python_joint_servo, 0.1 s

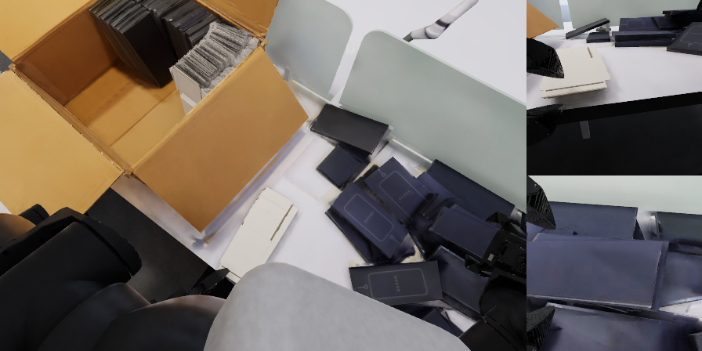R joints -18 -4 -15 -91 -97 23 -81, 539 -304 110, 40 6 -91, -90 -14 -41, 92. L joints 15 53 -92 -119 -33 68 51, 91 167 27, 83 -23 -51, -49 14 -86, 33. Camera 132 63 900, 27 20 -94, 59 -81 0
right.servo_j([-0.318, -0.078, -0.262, -1.586, -1.695, 0.397, -1.413])
right.gripper.move(0.092)
left.servo_j([0.264, 0.921, -1.604, -2.072, -0.568, 1.186, 0.886])
left.gripper.move(0.033)

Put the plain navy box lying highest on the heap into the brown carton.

left.servo_j([0.233, 0.920, -1.609, -2.085, -0.578, 1.193, 0.852])
left.gripper.move(0.032)
